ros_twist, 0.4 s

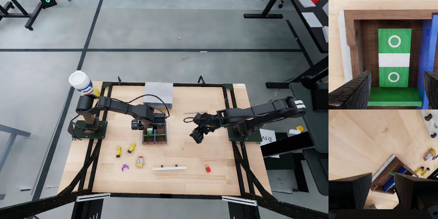R -43 -146 132, -12 57 -81, -69 54 49, 35. L 7 116 61, 1 -1 -100, 6 -100 1, 43. Camera -243 14 920, 40 1 -92, 2 -100 0

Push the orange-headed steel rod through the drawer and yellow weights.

right_twist: {linear: {x: 0.080, y: -0.062, z: -0.038}, angular: {x: -0.05, y: -0.30, z: 0.30}}
right_gripper: {position: 0.034}
left_twist: {linear: {x: 0.001, y: 0.003, z: 0.004}, angular: {x: 0.02, y: 0.00, z: 0.00}}
left_gripper: {position: 0.043}
